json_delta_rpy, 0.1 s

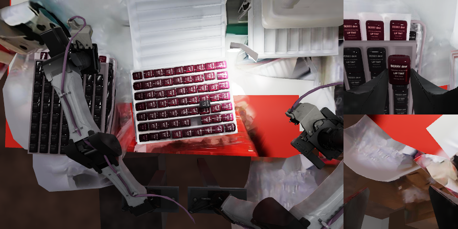R 228 -395 281, -2 1 -100, 73 -68 -2, 87. L 510 339 159, 42 -1 -91, -5 -100 -1, 30. Camera 295 -2 939, 4 6 -100, 0 -100 -6

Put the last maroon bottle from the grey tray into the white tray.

{"left": {"position": {"x": 1.5, "y": -9.8, "z": 2.7}, "rotation": {"roll": 0.5, "pitch": 0.1, "yaw": -1.5}, "grip": 0.28}}
